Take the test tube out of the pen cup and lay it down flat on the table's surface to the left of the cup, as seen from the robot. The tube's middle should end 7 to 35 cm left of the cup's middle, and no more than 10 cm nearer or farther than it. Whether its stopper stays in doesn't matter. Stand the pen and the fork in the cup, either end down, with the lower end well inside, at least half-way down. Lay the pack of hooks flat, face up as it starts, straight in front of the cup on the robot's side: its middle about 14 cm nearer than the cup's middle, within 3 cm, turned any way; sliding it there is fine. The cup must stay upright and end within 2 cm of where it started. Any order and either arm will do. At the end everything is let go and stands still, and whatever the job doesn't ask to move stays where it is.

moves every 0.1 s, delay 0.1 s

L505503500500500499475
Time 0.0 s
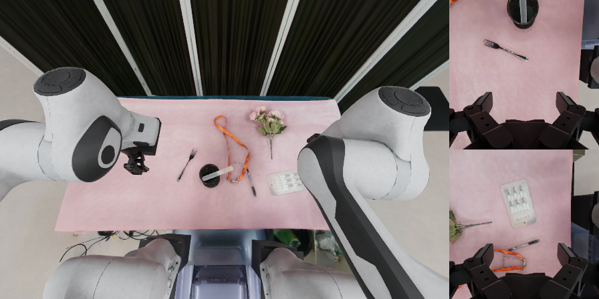C567 R568637291500600499492499400085e559551174 L442636299501600501497501400085e435552180

L510505500499499498475
L524512499499499494478
L537519499498498492488
L552528499499497488500
L561535498499496487500
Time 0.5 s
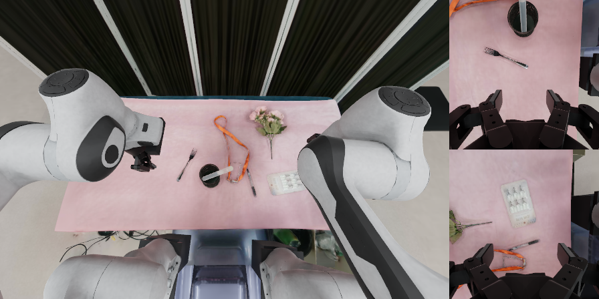C567 R568637291500600499492499400085e559551174 L448637299507600501497501400060e434551181

L567540496499495485500
L569542495499494485500
L569542495499494485500
L567541495499494485500
L560537496499495486500
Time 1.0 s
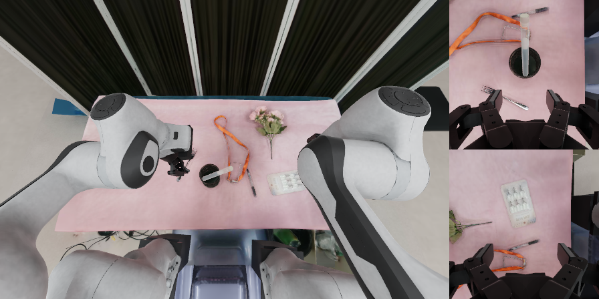C567 R568637291500600499492499400085e559551174 L473649299527596502502501400060e431548189

L552533496499495488500
L538526497499497491500
L527521498500498494500
L514514499501499496500
L506509500
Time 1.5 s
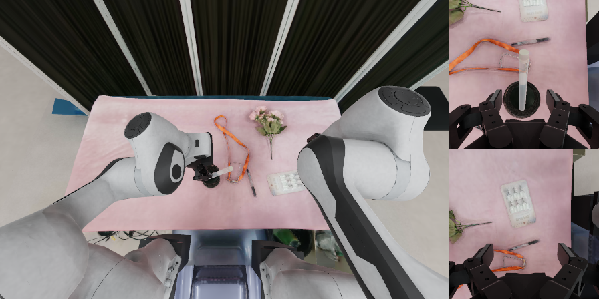C567 R568637291500600499492499400085e559551174 L490658298539592502507499400060e430545199

L502506499
L500504498
L500504498
L500504498
L500504498
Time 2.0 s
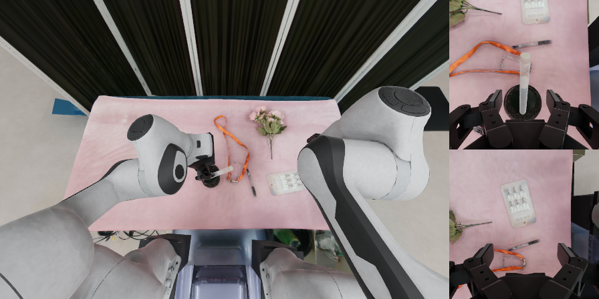C567 R568637291500600499492499400085e559551174 L491659299540591503508500400060e431544201

L500503498
L500502499
hold
hold
hold
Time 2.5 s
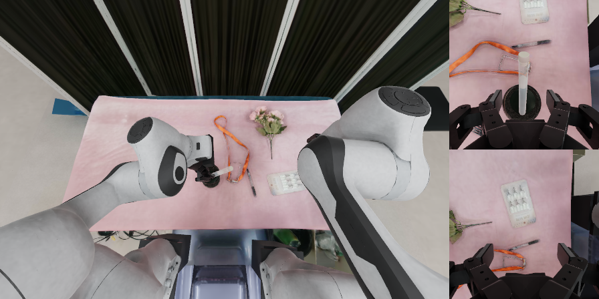C567 R568637291500600499492499400085e559551174 L491661298541591503508500400060e431544202

hold
L503503501499501501500
L507507501
L514515503500503500500
L521522505500504500500
L523528505499504501486
L523532506499504501486
L521531508499503501489
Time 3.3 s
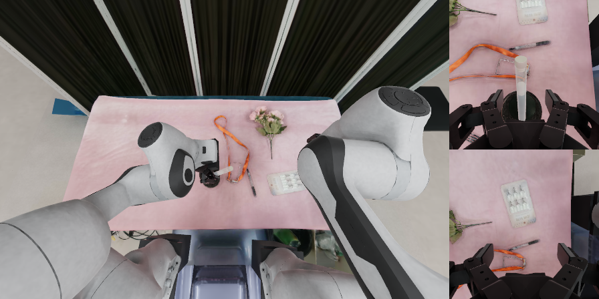C567 R568637291500600499492499400085e559551174 L496667297541591503505501400052e433543208

L520530508
L517525508
L515520507
L512513507
L510508507
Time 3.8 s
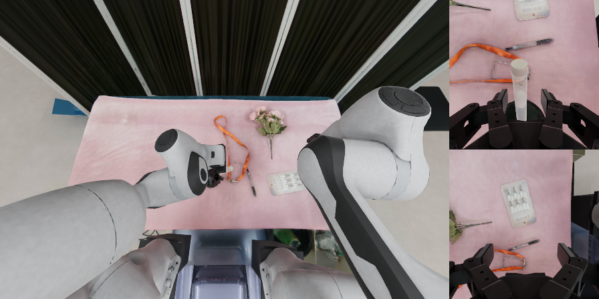C567 R568637291500600499492499400085e559551174 L500677298540592501503500400046e440543220

L509503506
L508500506
L507499505
L507498505
L506498504
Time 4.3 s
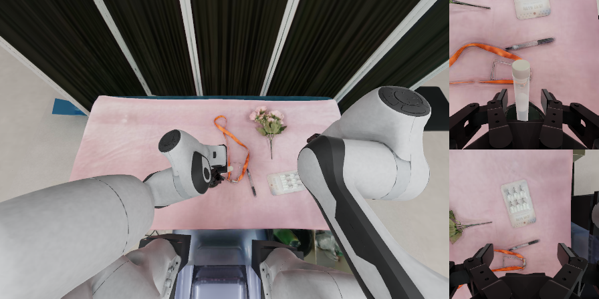C567 R568637291500600499492499400085e559551174 L501679299540592501503500400046e442543222

L506498504
L506499503
L504500502
L503500500
hold
hold
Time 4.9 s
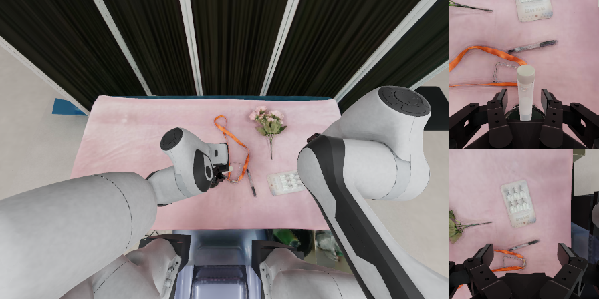C567 R568637291500600499492499400085e559551174 L502678300540592502502501400046e442543223

hold
hold
hold
L499499499499500500460
L499499499499500500460
L499499499499500500460
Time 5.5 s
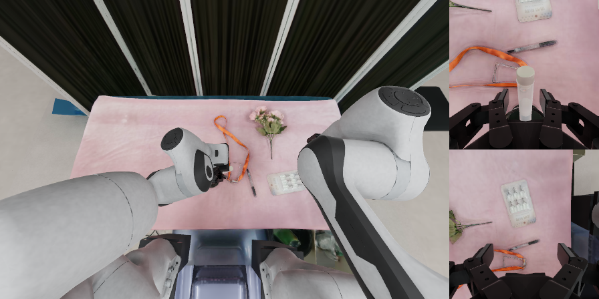C567 R568637291500600499492499400085e559551174 L503678300540592501502500400038e443543223

L499499500500499500467
L499499500500499500476
L499499500500499500481
L499499500500499500481
L499499500500499500481
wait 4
